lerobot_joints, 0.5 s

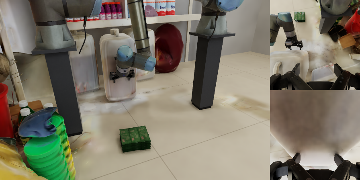R joints 159 -15 114 -205 -131 -113, 221 66 154, 69 -6 -72, -7 -100 1, 88. L joints -91 -74 -132 -74 90 6, 288 243 562, -16 2 -99, 10 99 0, 88. Camera -839 280 576, 88 -25 -42, -29 -96 -3
{"right_j1.pos": 158.5, "right_j2.pos": -14.5, "right_j3.pos": 113.7, "right_j4.pos": -205.4, "right_j5.pos": -131.5, "right_j6.pos": -112.7, "right_grip.pos": 100, "left_j1.pos": -90.9, "left_j2.pos": -73.9, "left_j3.pos": -131.8, "left_j4.pos": -74.1, "left_j5.pos": 90.3, "left_j6.pos": 5.8, "left_grip.pos": 100}

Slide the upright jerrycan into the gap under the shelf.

{"right_j1.pos": 158.9, "right_j2.pos": -14.3, "right_j3.pos": 113.4, "right_j4.pos": -204.8, "right_j5.pos": -131.5, "right_j6.pos": -112.2, "right_grip.pos": 100, "left_j1.pos": -90.9, "left_j2.pos": -73.9, "left_j3.pos": -131.8, "left_j4.pos": -74.1, "left_j5.pos": 90.3, "left_j6.pos": 5.8, "left_grip.pos": 100}
